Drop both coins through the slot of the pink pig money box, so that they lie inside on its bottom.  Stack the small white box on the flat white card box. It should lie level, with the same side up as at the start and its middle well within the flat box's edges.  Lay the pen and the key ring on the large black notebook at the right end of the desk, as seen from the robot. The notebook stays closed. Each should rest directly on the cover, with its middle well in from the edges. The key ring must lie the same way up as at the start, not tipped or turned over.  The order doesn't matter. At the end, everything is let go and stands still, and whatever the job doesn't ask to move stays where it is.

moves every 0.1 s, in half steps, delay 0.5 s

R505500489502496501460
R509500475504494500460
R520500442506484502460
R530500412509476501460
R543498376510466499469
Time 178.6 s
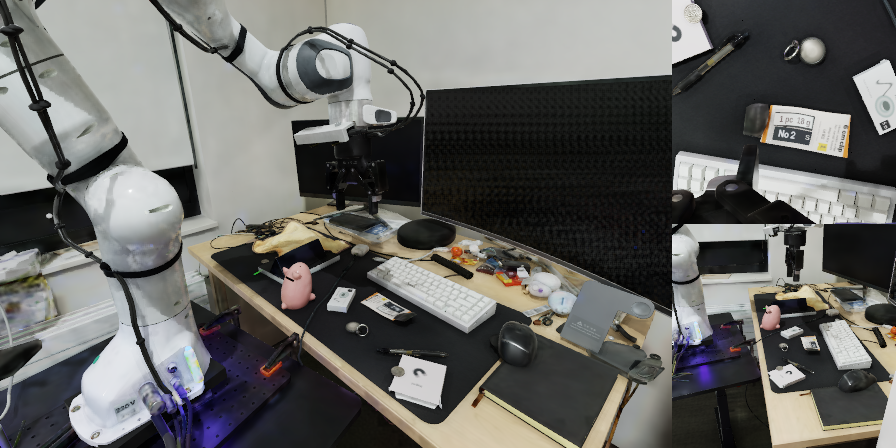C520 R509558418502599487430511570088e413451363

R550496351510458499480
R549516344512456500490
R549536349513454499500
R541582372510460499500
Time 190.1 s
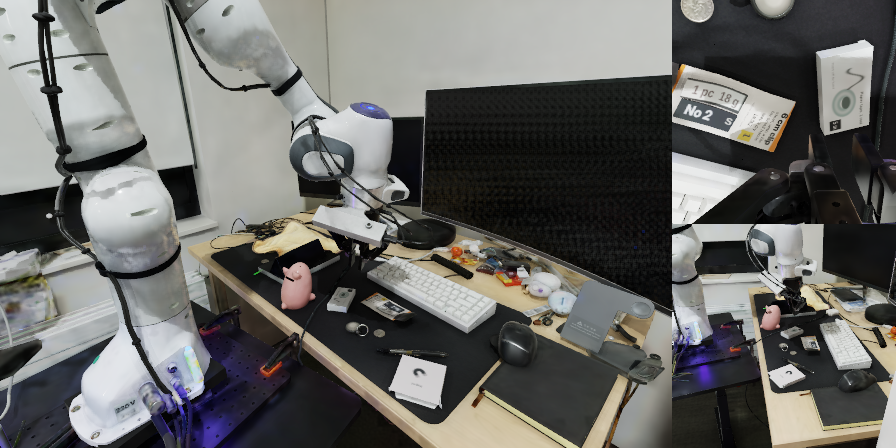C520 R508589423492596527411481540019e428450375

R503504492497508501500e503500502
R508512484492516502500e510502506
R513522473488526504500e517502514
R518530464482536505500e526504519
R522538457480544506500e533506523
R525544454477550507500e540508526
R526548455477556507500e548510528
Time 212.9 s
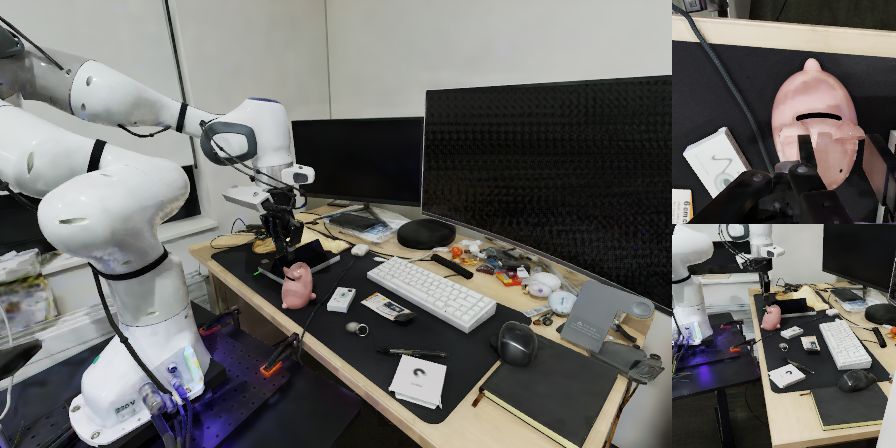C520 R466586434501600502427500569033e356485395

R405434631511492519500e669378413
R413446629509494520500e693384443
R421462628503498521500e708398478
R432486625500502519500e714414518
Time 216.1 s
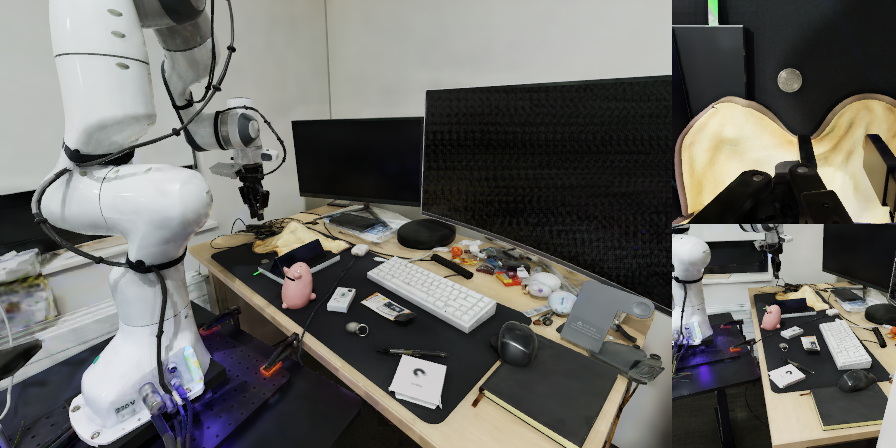C520 R434586502500600500428500569033e424455404

R498500496
hold
hold
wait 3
R506502490
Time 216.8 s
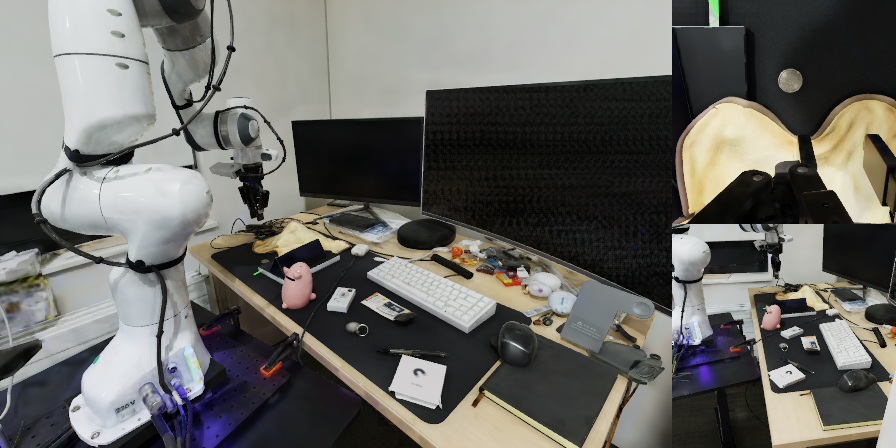C520 R434586502500600500428500569033e424455403

R515502481
R521536475
R525568476
R523604482
R520630491
R514630500
R513622506
R512594510
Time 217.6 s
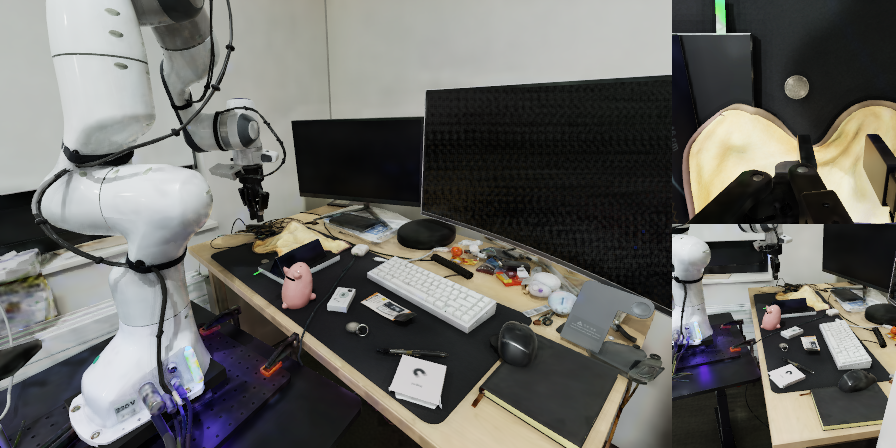C520 R435588499500600499428500570033e424456404

R513570513
R514542516
R515522517
R514512519
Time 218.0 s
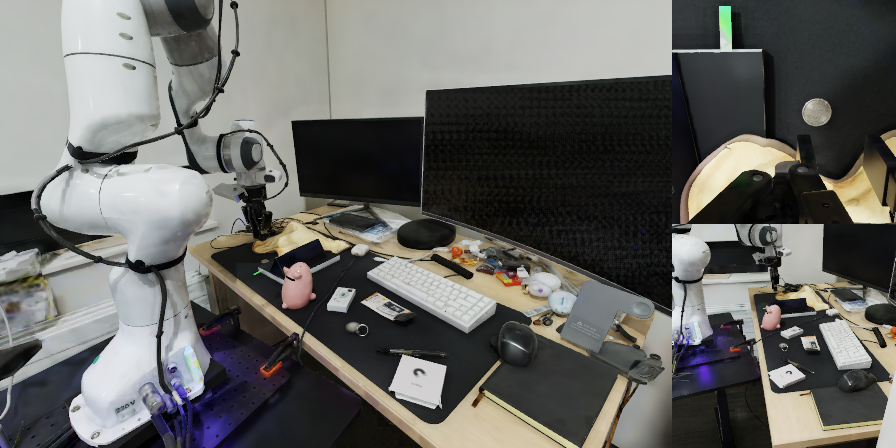C520 R435602496499600500429500570033e425458410

R515508517
R514510516
R515510514
R513510513
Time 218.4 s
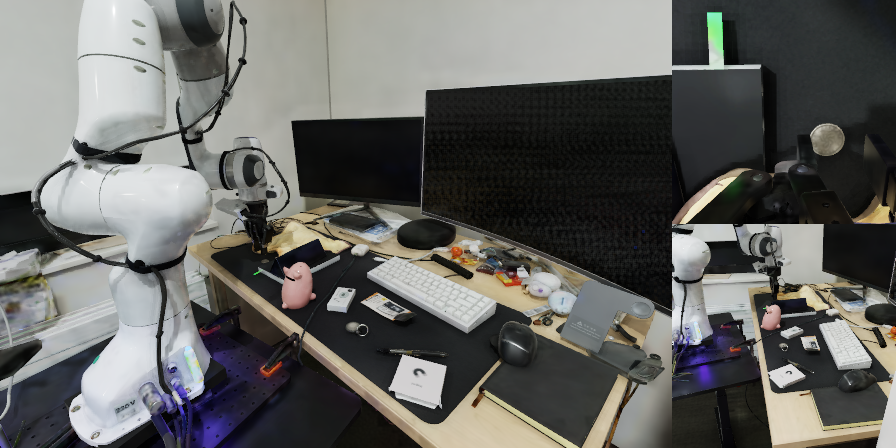C520 R435612495499600499429500570033e426462417

R511510509
R506508506
R501504503
hold
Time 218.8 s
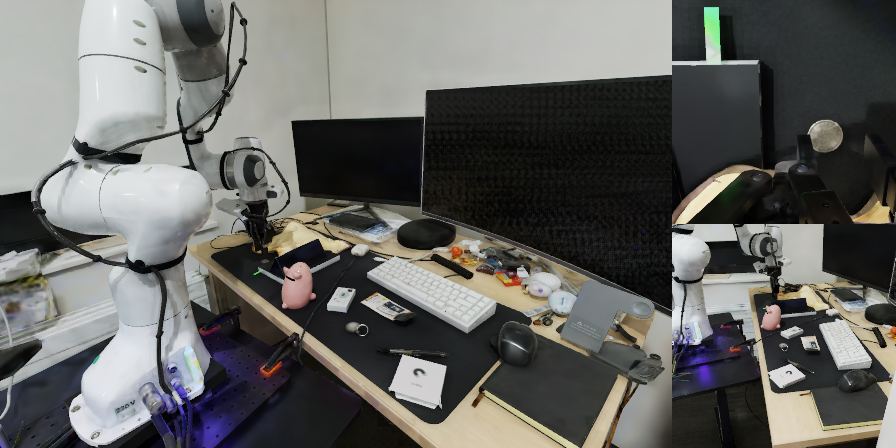C520 R436612496499600500429500570033e426462417

hold
R498496499
R497496498
R497496498
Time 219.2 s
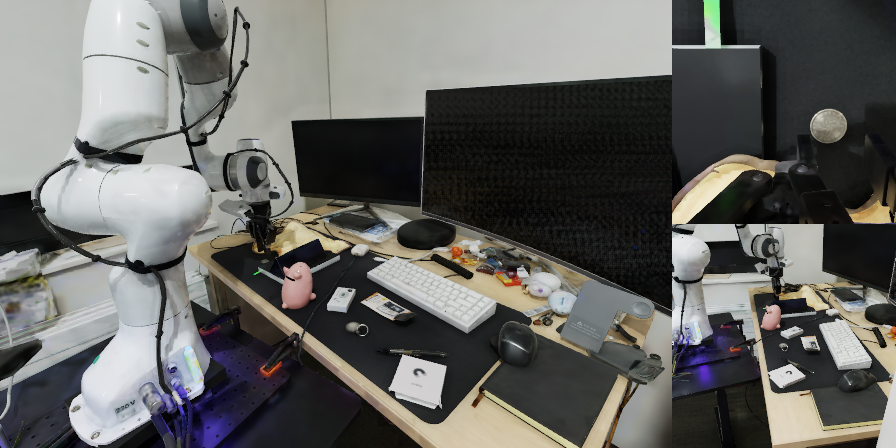C520 R437613498500600499428500569033e427463419

R497496498
R497496498
R497496498
R497496498
R490510489
R486522481
R484534480
R486544481
R490538489
R494530494
R497520498
R496512500
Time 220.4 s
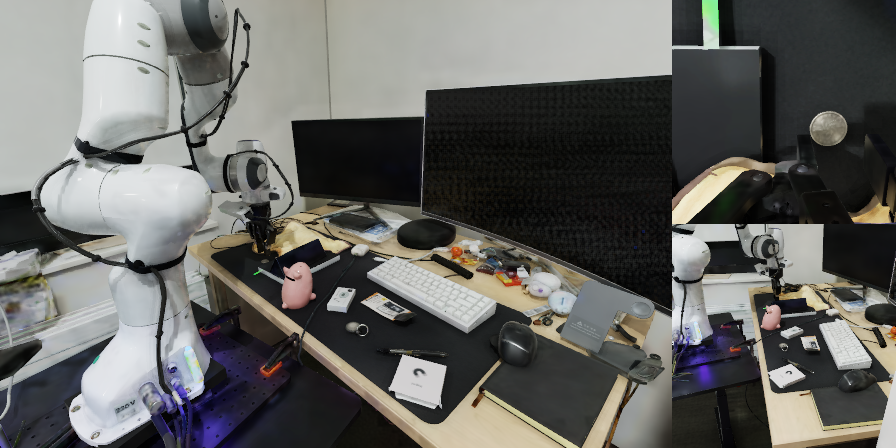C520 R437614497500600500428500569033e427464420

R497510501
R497510501
R497512501
R498514499
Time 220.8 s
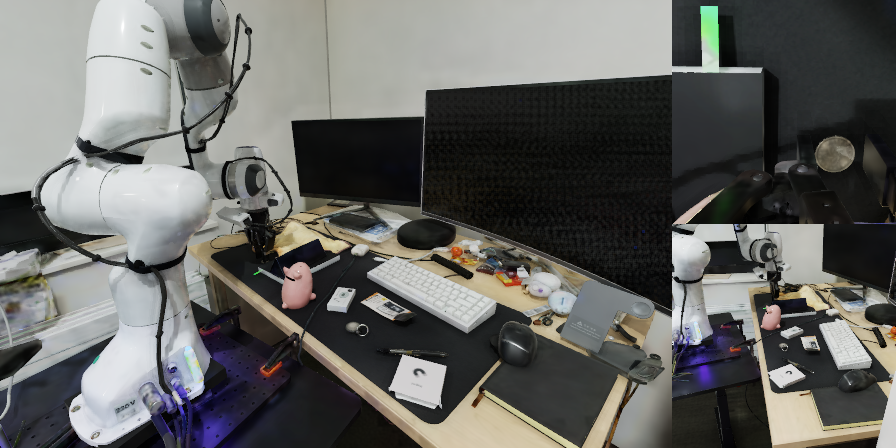C520 R436618495500600500427500568033e427465421

R500514500
R500514500
R501510503
R501506503
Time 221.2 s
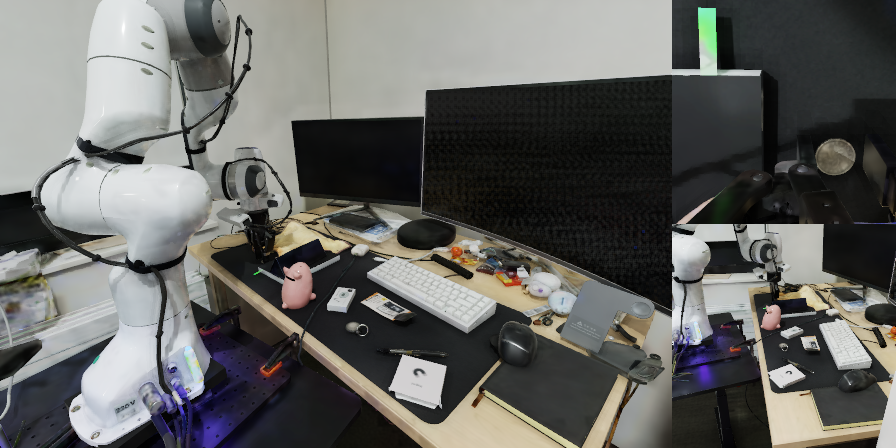C520 R435619495500600500428500569033e427465422

R501504503
R501504503
R501504503
R501504503
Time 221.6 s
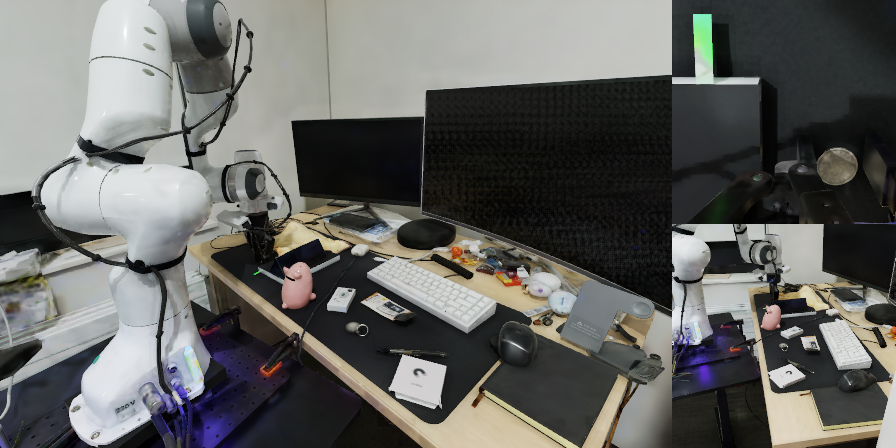C520 R435621495500600500428500569033e427466423

R501504503
R501504503
R502504501
R502504501
R502504501
R503504499
R503504499
R503502499500500500484
R503502502500500500484
R503500499500500500488
R502496497499500502495
R502496497499500502495
R502496497499500502495
R502486497
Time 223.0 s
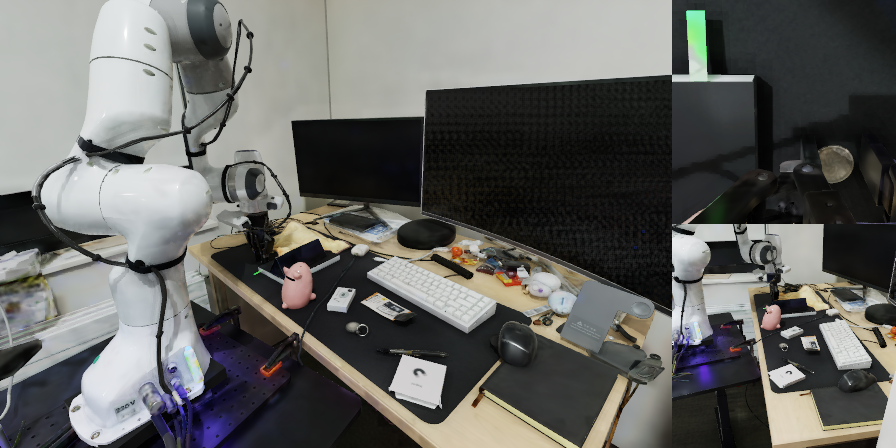C520 R435621496500600500428500569022e427466423

R502474497
R502446497
R502416497
R502390494
R500372488
R498384485
R496404481
R493436477
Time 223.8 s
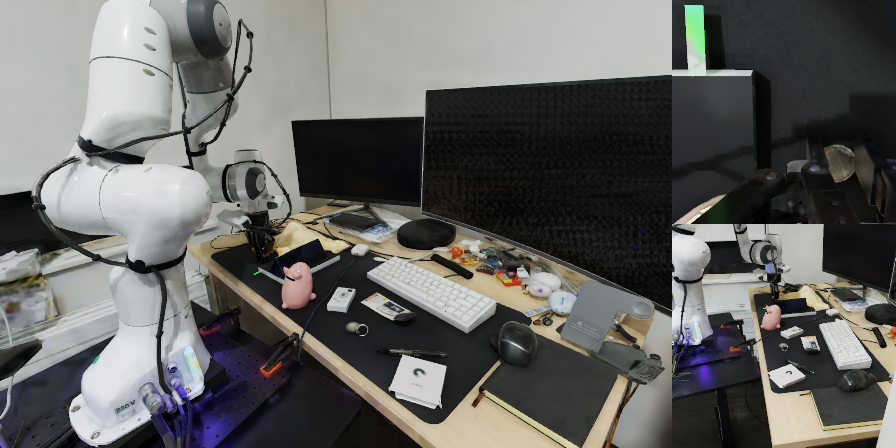C520 R435620497500600500428500569022e427466422

R493460474
R491474473
R491478473
R492478476
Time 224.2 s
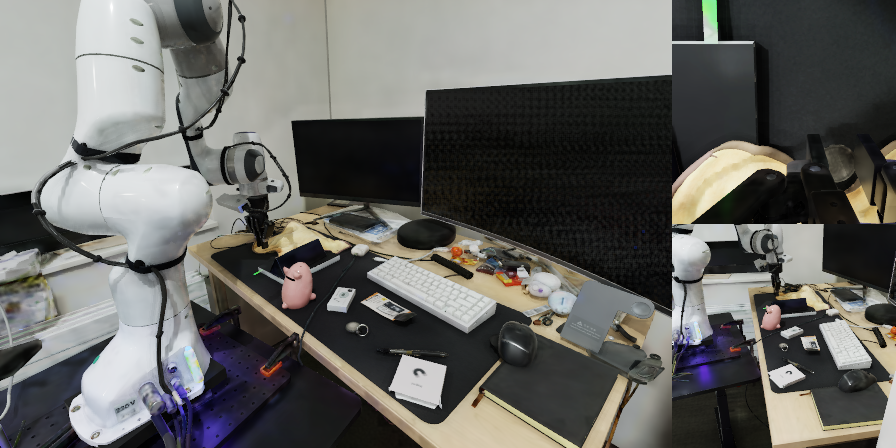C520 R436605499501600501428500570022e426461415

R491476477
R493478481
R495482485
R499488490
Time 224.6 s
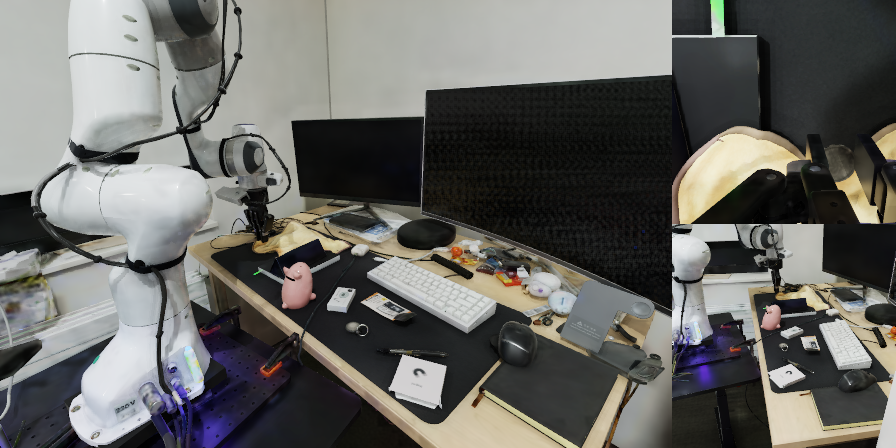C520 R437603498501600501428500570022e426459412

R500496496
hold
R501506503
R500506504
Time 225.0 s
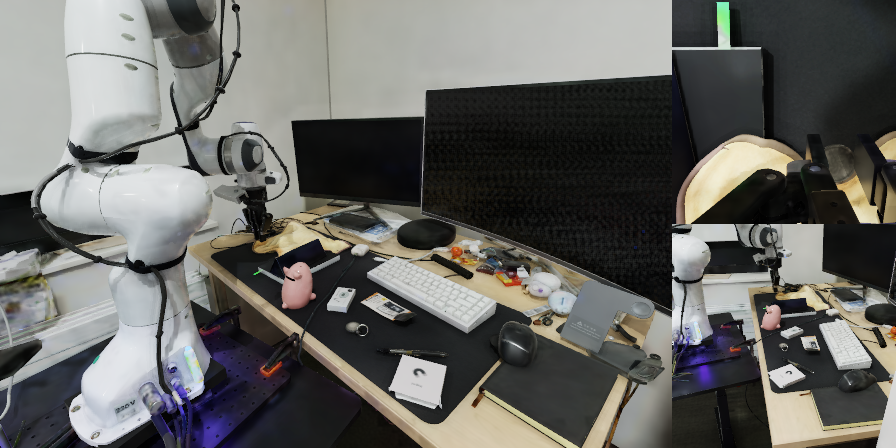C520 R436601496500600500428500570022e425458410

R500506504
R500504504
R500504504
R501504506
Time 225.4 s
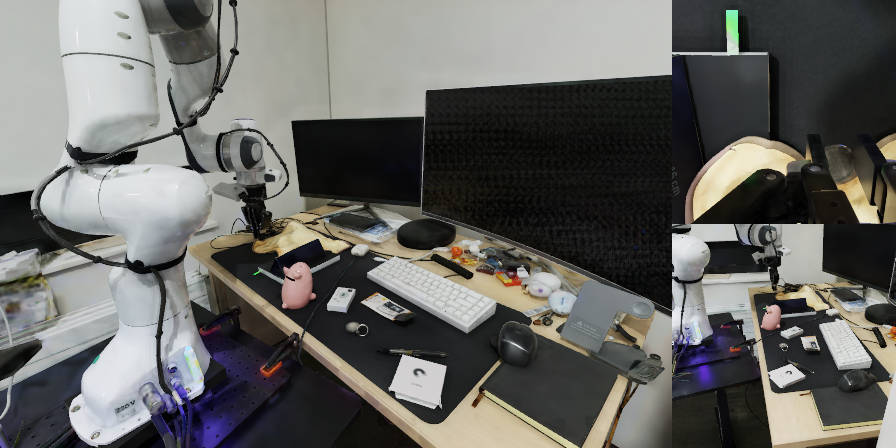C520 R435600495499600500428500569022e425457407

R501504506
R501504506
R501504506
R500502507
R500500507
R501500506
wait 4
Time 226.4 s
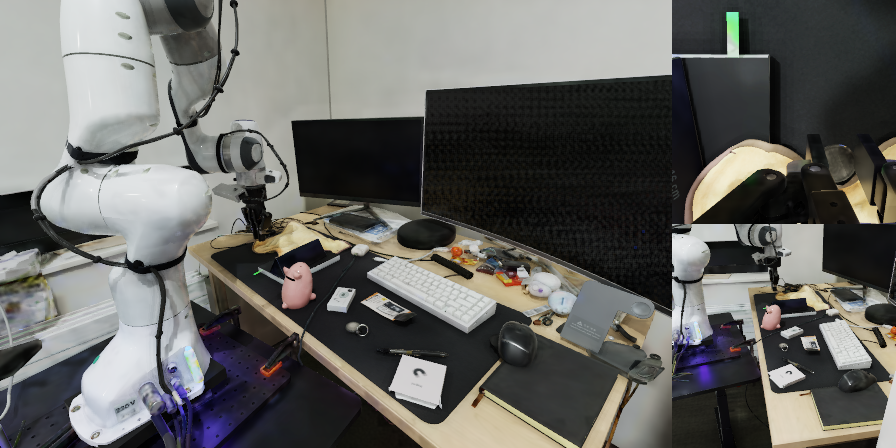C520 R435600495499600499428500569022e425457408

R501496498e500498496
R503484495502500501490e501494484
R506468487503500507490e501486465
R510444478505500510490e501476439
R515422462506498513490e495468411
R520402442506496513490e481462384
R522392421507494512490e461460364
